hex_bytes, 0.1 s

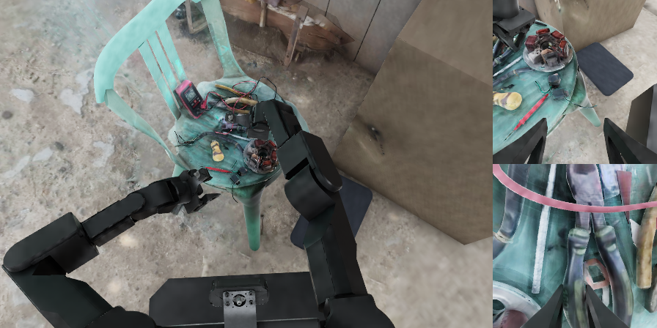R 32 1162 568, -14 97 20, 11 -18 98, 20. L -90 1050 334, 71 61 35, 43 1 -90, 52. Camera 1180, 0 93 36, 100 -1 0

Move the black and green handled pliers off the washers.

8228107DD7F9801818FFF8008008008008008007BC
